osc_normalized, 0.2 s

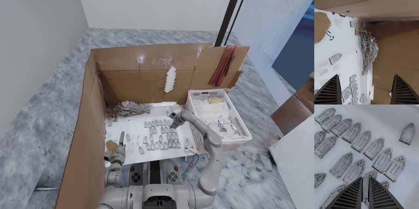R 665 -161 44, 26 25 -93, 69 -72 0, 13. L 432 250 232, 92 0 -39, 39 0 92, 119. Camera -112 34 1236, 67 -4 -74, -2 -100 3

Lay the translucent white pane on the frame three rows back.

[0.025, 0.014, -0.022, 0.000, 0.000, 0.000, 0.84, 0.000, 0.000, 0.000, 0.000, 0.000, 0.000, -0.98]
